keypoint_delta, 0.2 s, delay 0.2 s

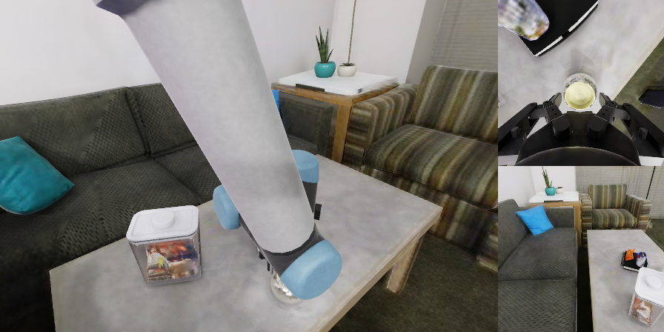R 83 507 409, 0 100 0, 93 0 -36, 78. Camera 569, -1 47 88, 100 2 0

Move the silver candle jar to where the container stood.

R499498502496501501504500498
